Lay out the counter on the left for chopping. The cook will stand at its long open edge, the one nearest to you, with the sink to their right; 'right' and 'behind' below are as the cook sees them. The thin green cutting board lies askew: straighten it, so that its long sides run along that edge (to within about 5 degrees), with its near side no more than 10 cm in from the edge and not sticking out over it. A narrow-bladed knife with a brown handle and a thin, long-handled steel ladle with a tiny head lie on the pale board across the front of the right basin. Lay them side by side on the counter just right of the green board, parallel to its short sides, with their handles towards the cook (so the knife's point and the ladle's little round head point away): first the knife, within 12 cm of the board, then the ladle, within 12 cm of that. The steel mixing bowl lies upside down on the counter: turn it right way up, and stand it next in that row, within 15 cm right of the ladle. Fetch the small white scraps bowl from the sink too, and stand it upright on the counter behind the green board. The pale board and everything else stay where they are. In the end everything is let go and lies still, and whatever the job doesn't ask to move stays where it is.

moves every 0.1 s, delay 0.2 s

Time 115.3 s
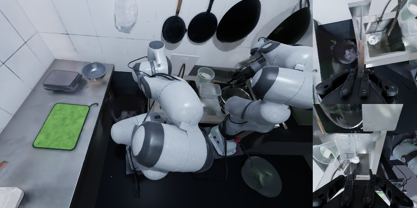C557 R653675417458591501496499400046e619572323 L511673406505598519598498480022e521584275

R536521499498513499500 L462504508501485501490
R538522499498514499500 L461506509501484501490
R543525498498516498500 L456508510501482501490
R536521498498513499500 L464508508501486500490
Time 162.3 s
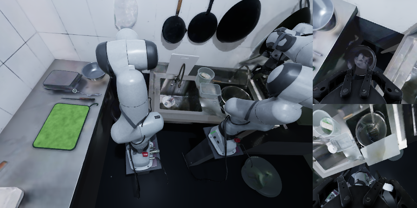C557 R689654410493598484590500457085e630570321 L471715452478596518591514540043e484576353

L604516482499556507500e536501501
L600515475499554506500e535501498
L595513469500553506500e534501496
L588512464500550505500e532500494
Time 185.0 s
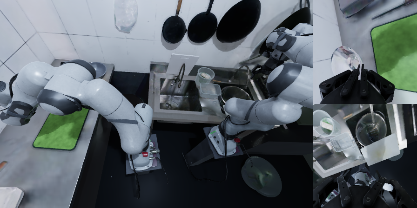C557 R689654410493598484590500457084e630570321 L307704353466593513591536479008e434593328

L492508507503502500493
L495508510503502500493
L495507508
L495507506
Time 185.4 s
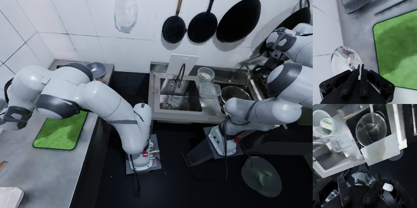C557 R689654410493598484590500457084e630570321 L304705349466593514591536480008e432594325

L495507504
L495508504
L495508504
L495508504
L495508505
L495508505
L496507504
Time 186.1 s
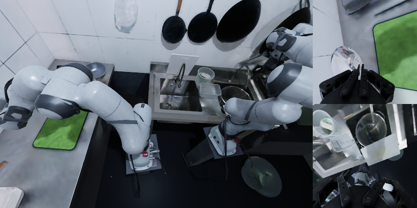C557 R689654410493598484590500457084e630570321 L304705350466593515591536480008e432594325

L496506503
L496504503
L496504503
L496504503
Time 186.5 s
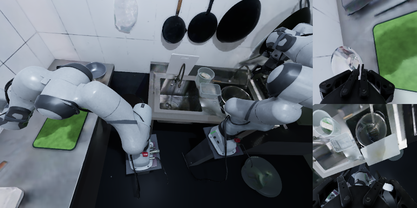C557 R689654410493598484590500457084e630570321 L304705351467593515591536480008e431595326

L497505503
L497505503
L497505502
L497503502
L497503502
L498502501
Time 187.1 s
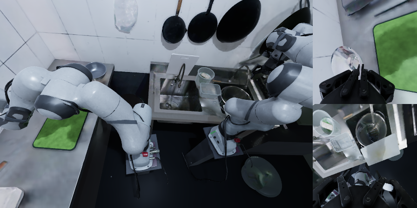C557 R689654410493598484590500457084e630570321 L303706351467593516591536480008e431595326

L498502501
L499501501
L499501501
L499502501
L499502501
L499502501
L499501501
L499501502
L499501501
hold
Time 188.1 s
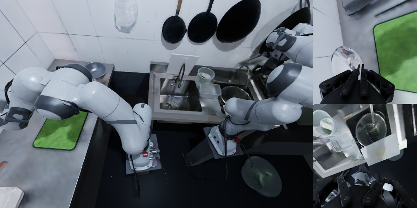C557 R689654410493598484590500457084e630570321 L303706351467593516591536480008e430596325

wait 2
L499516501
L500528501
L499533501
L497533500
L496529500
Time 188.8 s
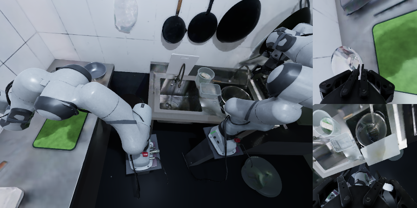C557 R689654410493598484590500457084e630570321 L304710351468593517591535480008e429597326

L495523500
L495517501
L495513501
L495510501
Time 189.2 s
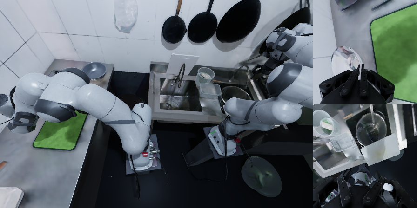C557 R689654410493598484590500457084e630570321 L304719351468593517592535480008e426601326

L496509501
L496507500
L497507500
L497508500
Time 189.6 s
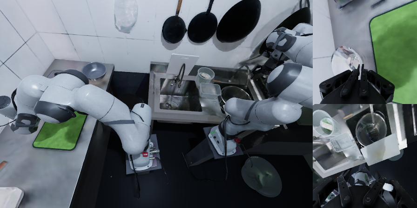C557 R689654410493598484590500457084e630570321 L304723351468593517592535480008e424604326

L497507500
L497504501
L497502501
L497500501
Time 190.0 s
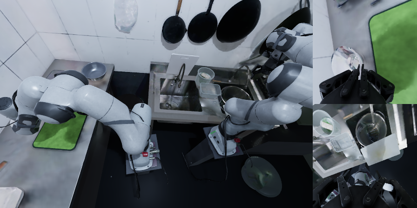C557 R689654410493598484590500457084e630570321 L304725351468593517592535480008e424605326

L497500500
L497500500
L498500500
hold
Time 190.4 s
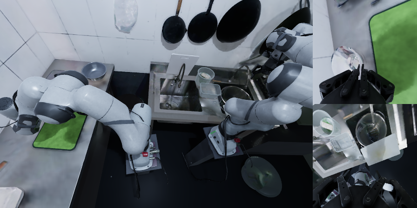C557 R689654410493598484590500457084e630570321 L303725351468593517591535480008e424605326

L498500500500500501533
L499500500500500501533
L499500500500500501531
L501502500499500501522
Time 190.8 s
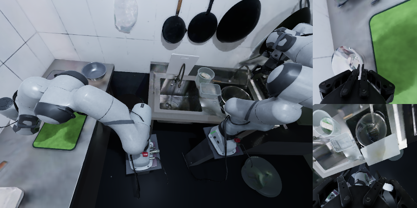C557 R689654410493598484590500457084e630570321 L303725351467593517591536480014e423605326

L502504500499500500513
L503505500
L503505500
L504505500
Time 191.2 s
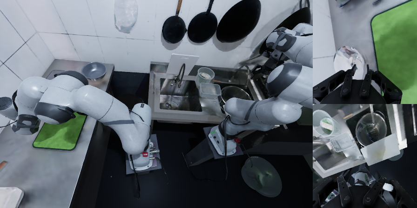C557 R689654410493598484590500457084e630570321 L302724351467593517591537480041e423605326

L504505500
L504505500
L504505500
L503505500
L503504500
L509485497
L515466493
L523450492499500500512
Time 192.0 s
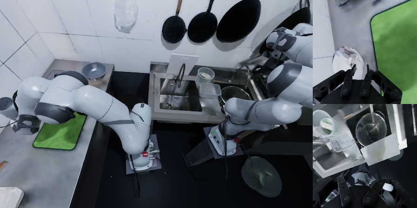C557 R689654410493598484590500457084e630570321 L302725351467593517591536480041e424605326

L532439490499500499512
L541435489499500498525
L547436489499499497516
L551439489499499497531
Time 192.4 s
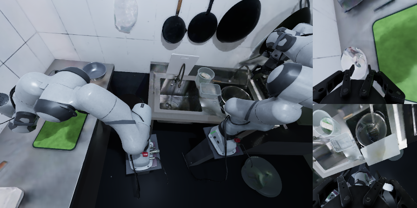C557 R689654410493598484590500457084e630570321 L303713351464592517590539480053e428598325

L552441489499499496522
L544459490499499496513
L534476492499498496505
L525492493499498496500
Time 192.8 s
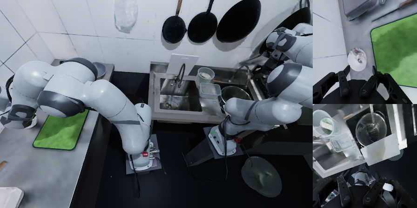C557 R689654410493598484590500457084e630570321 L311695350464592518589539479083e439587324

L519501494499498497500
L515503495499498497500
L513501495499498497500
L511499495499498498500
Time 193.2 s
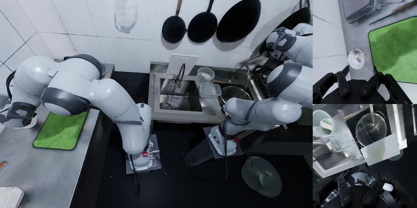C557 R689654410493598484590500457084e630570321 L316691349465592518590538479085e444582323

L510498495499498498500
L510498495499498498500
L510498496
L510498496
L510498496
L510498496
L510498496
L510498496
L509498497
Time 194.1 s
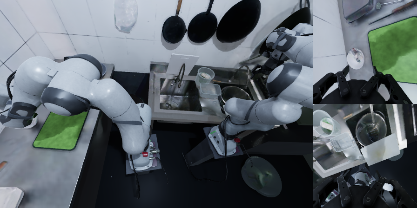C557 R689654410493598484590500457084e630570321 L316692349465592518590538479085e445582323

L506498497
L504499498
L503500498
L503500498
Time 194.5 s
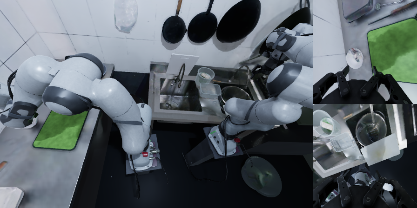C557 R689654410493598484590500457084e630570321 L318691349466592517591537480085e446581323

L502500499
L502500499
L502499499
L502499498
L502500498
L502500498
L502500498
L502500499
L502500499
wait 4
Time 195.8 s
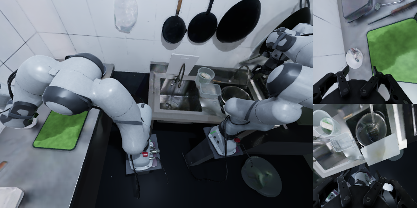C557 R689654410493598484590500457084e630570321 L318692348466593517591537480085e446581323

hold
hold
hold
hold
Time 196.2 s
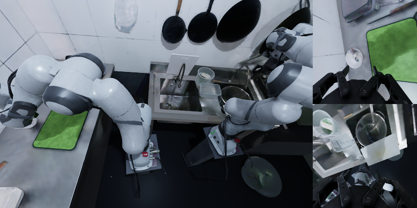C557 R689654410493598484590500457084e630570321 L319692348467593516591536480085e446581323

hold
hold
hold
hold
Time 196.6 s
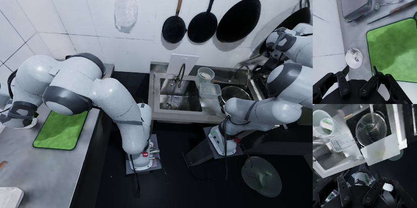C557 R689654410493598484590500457084e630570321 L319692348467593516591536480085e446581323

done
